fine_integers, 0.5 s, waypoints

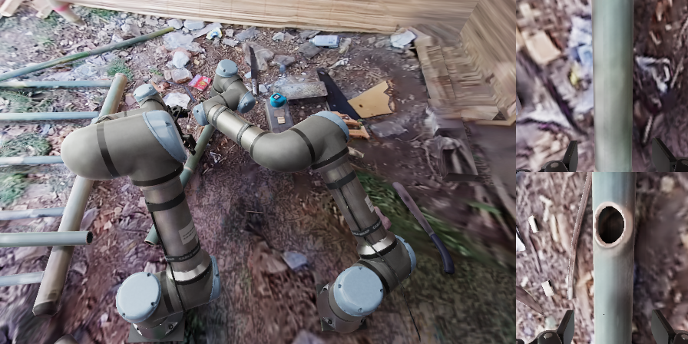R 779 156 76, 11 29 -95, -30 -90 -31, 71. L 599 252 71, -10 -30 -95, -30 -90 31, 69. Camera -196 -3 1070, 57 -3 -82, -3 -100 1
77874,15637,7581,-27928,4576,-828,7081,59887,25196,7087,27899,-4561,-695,6916

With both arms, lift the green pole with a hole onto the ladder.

77776,15707,7010,-27938,4598,-758,7032,59889,25208,7113,27896,-4554,-700,6960
